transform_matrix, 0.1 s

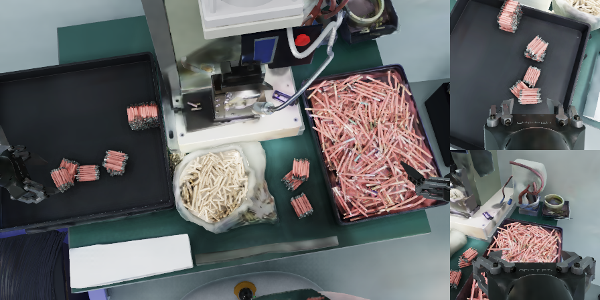R 303 -332 169, 78 24 -57, 29 -96 0, 102. L 382 355 101, 11 -32 -94, -95 -32 0, 61. Camera 100 65 1012, 29 -5 -95, -16 -99 0
right matrix: 0.547 0.293 0.784 0.303 0.166 -0.956 0.242 -0.332 0.820 -0.002 -0.572 0.169; gripper: 0.102
left matrix: 0.302 -0.947 0.114 0.382 -0.890 -0.322 -0.322 0.355 0.341 -0.004 -0.940 0.101; gripper: 0.061

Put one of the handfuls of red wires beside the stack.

left matrix: 0.316 -0.941 0.119 0.383 -0.885 -0.338 -0.320 0.351 0.341 -0.004 -0.940 0.083; gripper: 0.060
